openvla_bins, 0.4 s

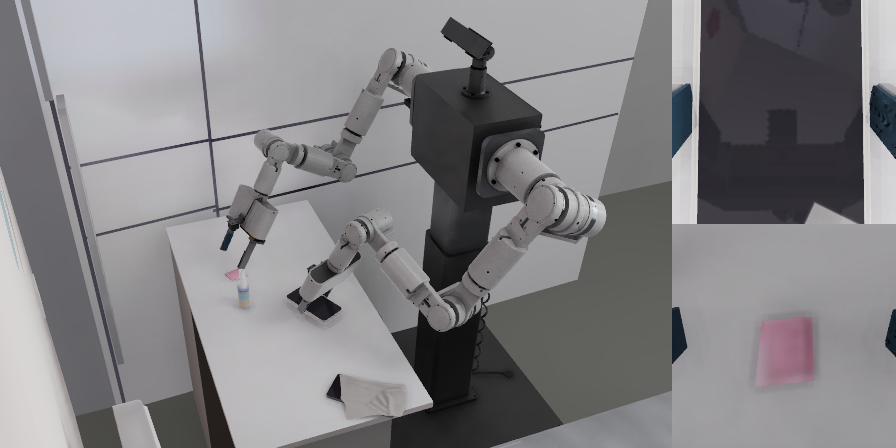R -283 86 2007, -41 87 25, -57 -46 68, 93. L -58 201 1906, -33 57 76, 69 -40 60, 78. Camera 1275, 0 -83 -56

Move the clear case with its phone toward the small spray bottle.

128 128 128 128 128 128 254 125 122 141 128 153 145 102
